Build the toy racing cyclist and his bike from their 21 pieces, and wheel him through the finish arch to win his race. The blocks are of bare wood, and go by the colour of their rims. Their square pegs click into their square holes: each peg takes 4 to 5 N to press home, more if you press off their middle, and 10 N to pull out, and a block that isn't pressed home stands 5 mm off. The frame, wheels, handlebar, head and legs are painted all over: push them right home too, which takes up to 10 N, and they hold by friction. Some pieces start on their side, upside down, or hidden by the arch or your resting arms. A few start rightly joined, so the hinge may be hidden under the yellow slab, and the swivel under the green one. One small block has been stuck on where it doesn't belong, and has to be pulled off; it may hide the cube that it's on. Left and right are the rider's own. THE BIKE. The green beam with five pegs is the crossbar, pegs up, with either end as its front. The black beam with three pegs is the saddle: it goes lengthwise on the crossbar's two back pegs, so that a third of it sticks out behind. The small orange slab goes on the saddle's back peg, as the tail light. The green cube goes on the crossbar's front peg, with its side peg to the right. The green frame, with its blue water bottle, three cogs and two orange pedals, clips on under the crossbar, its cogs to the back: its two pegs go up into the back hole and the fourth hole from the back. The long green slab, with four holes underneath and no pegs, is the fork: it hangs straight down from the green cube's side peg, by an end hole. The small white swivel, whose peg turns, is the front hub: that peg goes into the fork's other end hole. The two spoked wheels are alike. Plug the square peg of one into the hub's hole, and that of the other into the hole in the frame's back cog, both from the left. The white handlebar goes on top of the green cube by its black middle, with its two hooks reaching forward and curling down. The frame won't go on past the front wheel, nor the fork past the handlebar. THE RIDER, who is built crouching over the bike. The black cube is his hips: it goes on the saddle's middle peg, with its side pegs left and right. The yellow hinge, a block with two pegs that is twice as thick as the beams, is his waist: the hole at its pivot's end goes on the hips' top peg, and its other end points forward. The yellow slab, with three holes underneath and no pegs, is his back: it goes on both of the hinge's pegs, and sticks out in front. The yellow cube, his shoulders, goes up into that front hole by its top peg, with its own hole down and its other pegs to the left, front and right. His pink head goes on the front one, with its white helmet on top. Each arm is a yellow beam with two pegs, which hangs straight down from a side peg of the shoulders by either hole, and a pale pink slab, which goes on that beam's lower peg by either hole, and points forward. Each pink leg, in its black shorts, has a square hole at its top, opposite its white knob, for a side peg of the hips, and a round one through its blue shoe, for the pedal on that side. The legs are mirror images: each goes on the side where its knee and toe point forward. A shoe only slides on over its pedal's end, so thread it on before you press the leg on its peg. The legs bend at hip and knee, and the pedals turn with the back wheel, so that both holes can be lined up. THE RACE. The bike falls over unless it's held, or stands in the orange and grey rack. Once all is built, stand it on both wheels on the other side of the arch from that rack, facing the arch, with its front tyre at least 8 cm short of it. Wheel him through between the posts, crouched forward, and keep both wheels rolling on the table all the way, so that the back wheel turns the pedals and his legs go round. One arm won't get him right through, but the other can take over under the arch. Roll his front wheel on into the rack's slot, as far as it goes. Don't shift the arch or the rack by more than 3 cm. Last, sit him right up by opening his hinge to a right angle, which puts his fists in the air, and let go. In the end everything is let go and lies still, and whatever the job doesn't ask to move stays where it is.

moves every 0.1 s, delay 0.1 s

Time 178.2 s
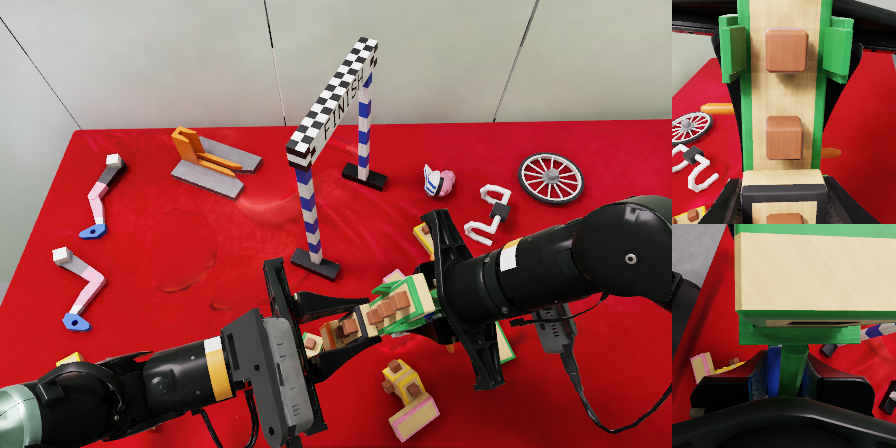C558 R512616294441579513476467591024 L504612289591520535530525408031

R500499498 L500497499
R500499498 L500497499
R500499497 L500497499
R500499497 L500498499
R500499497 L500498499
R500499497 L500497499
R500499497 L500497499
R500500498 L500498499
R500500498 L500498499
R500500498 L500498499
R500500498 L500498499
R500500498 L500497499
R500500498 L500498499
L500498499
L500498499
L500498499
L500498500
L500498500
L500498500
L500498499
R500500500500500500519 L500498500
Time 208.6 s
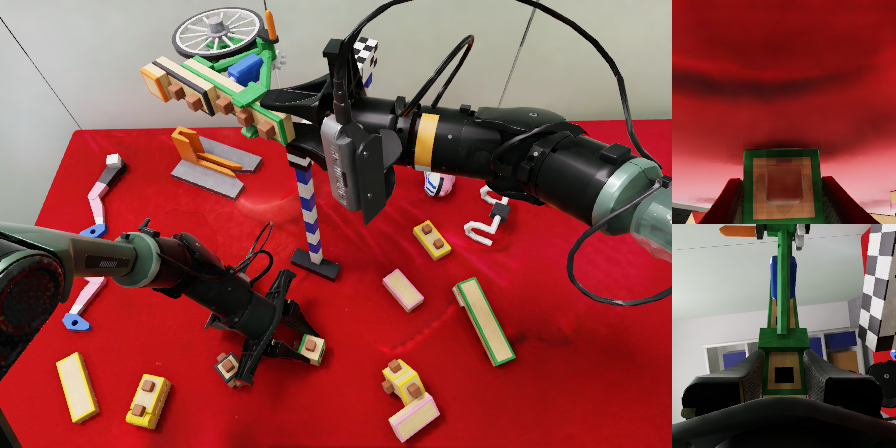C558 R480583332407515534511599488031 L483669300566571474534502594031

R522467513494516512490 L496470503503501500490
R532460514492520515490 L497460504508503500490
R538459514490521516490 L499456504513506500490
R541465511487521517490 L501445503522509500490
R544469509485520518490 L503436501529512500490
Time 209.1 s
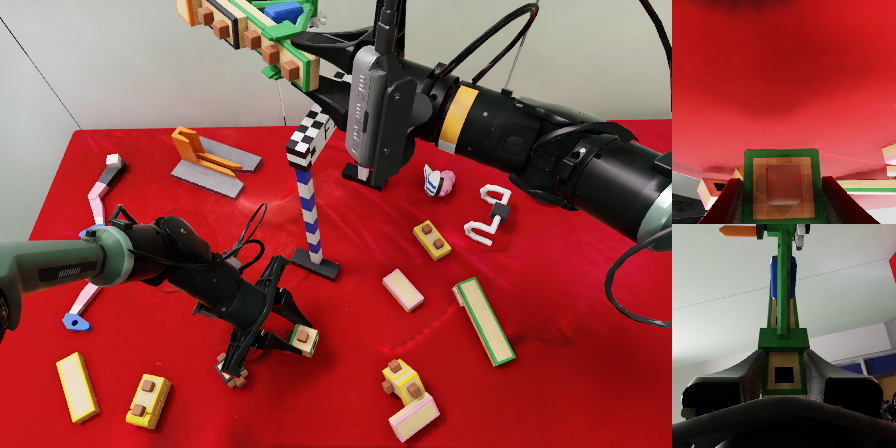C558 R490570338415503553490597479031 L481656301564574478539494592031

R545476505483519518490 L502425497537513499490
R545481501482517519490 L500419496541513498490
R544487495481515519490 L498419494543511497490
R543491491479514518490 L498421491543509496490
R543498483478512517490 L501427491541507494490
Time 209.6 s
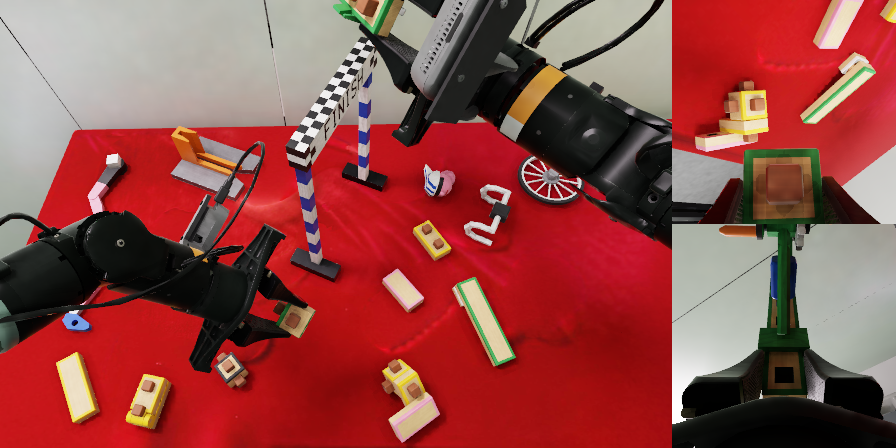C558 R507560339432499573459584463031 L482626298563578504555452569031

R543503477477511516490 L503433491537506492490
R540515474478512515490 L506448493528504492490
R526514483486508509490 L505468497517502494490
R512511491493504503490 L503483501509500496490
R502505495 L502489503505500497490
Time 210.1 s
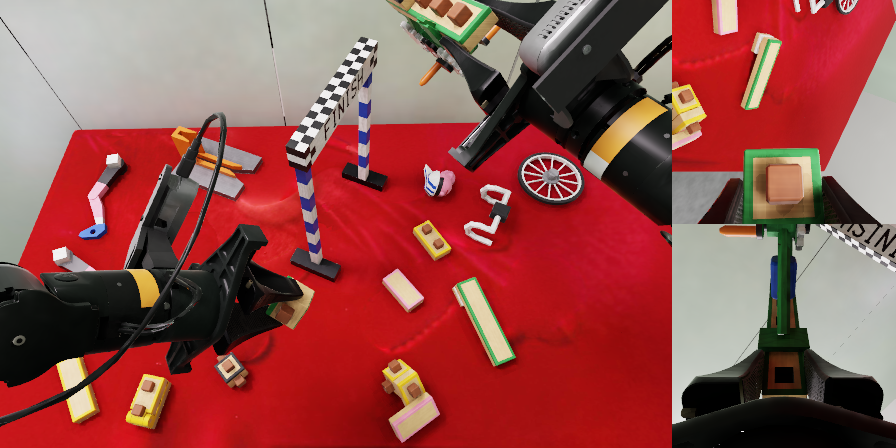C558 R523561333444508583436560452031 L483606294568569527557429541031

R499502496 L501491503504500497490
R500500496 L501491502504500497490
R499501496 L502491502504500497490
R499501496 L502491502504500497490
R500501496 L501491502504499497490
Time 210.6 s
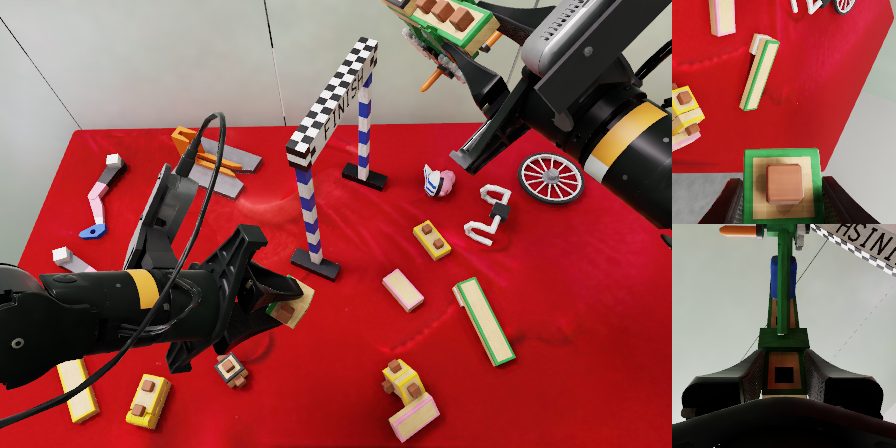C558 R523562333445509583436559451031 L483606294568569527557428541031

R500501496 L501491503504499497490
R500501496 L502491503504499497490
R500501496 L502492502504500497490
R500501496 L502492502504500497490
R500501496 L501492502504500498490
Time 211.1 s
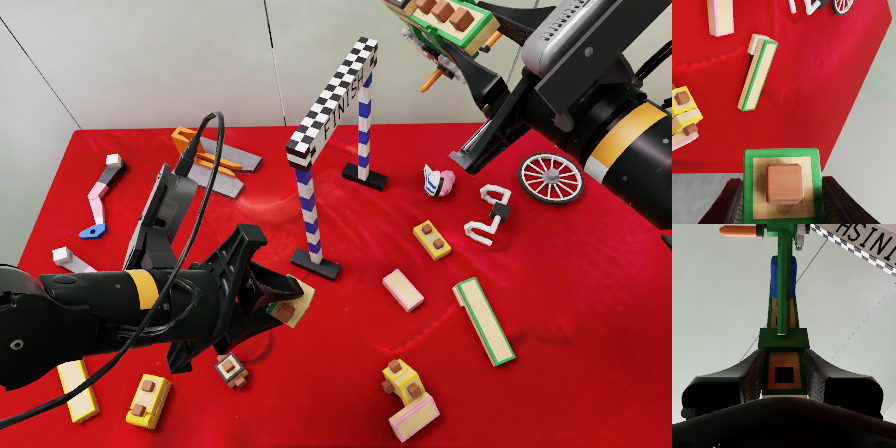C558 R523562333445509583436559451031 L483606294568568527556428541031

R500501497 L501492502504500498490
R499501497 L501492502504500498490
R500501496 L502491502503500497490
R500501497 L502491502503500497490
R500501497 L501491502504500497490
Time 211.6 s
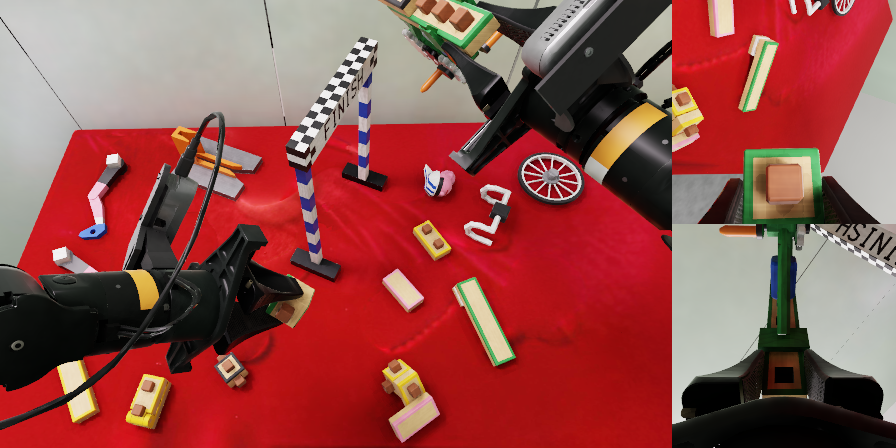C558 R523562332445509583436559451031 L483606294568568527556428540031

R500500497 L501492502504500497490
R500501497 L501492502504500497490
R500500497 L501492502504500497490
R500500497 L502491502503500497490
R500500497 L502491503504500497490
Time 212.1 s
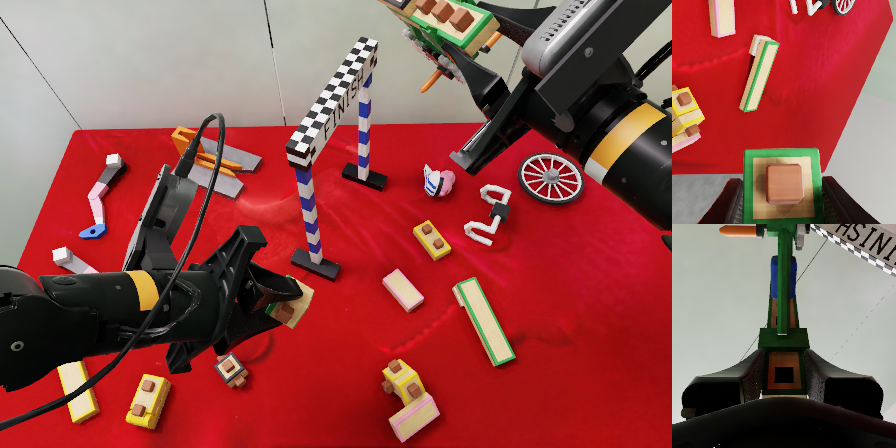C558 R523562332445509583436559451031 L483606294568568528556428540031

R500500497 L502492502503500498490
R500501497 L502493502502500498490
R500500497 L502493502502500498490
R500501497 L502493502502500498490
R500501497 L501495501
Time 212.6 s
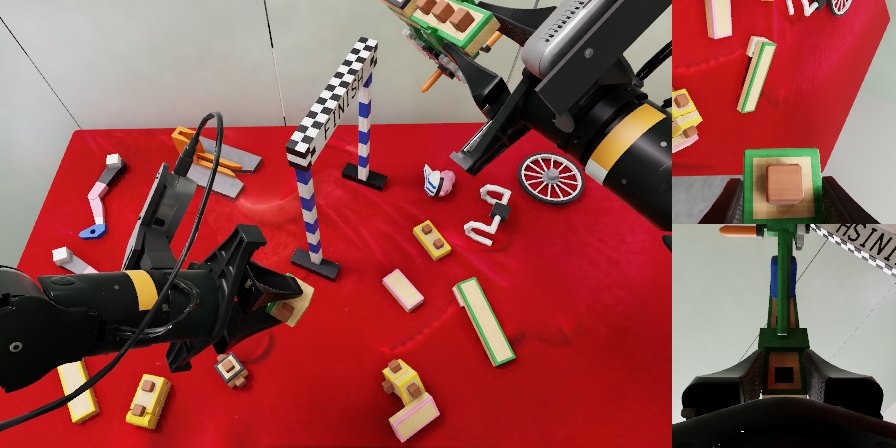C558 R523562332445509583436560451031 L483605294568568528556427540031

R500501497 L500498500501500499490
R499501497 L500500500500500500490
R499501497
R499501498
R500501498
R500501498
R500501498
R500501498
R500501498
R500501498
R500501498
R500500498
